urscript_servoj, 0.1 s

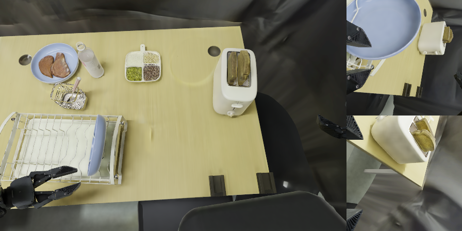R joints 14 -13 -45 -133 18 51 80, 377 -440 220, 75 30 -58, 39 -92 3, 108. L joints 48 40 40 -101 29 -14 -87, 204 372 171, 28 -85 -44, -95 -32 3, 41. Camera 154 73 844, 33 -2 -94, -6 -100 0
servoj([0.2408, -0.2184, -0.7937, -2.3268, 0.3143, 0.8942, 1.4020]) # right
rq_move(0) # right
servoj([0.8402, 0.6937, 0.7048, -1.7697, 0.5008, -0.2379, -1.5237]) # left
rq_move(159) # left

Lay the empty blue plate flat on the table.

servoj([0.8474, 0.6985, 0.6541, -1.8009, 0.4869, -0.2365, -1.4571]) # left
rq_move(161) # left
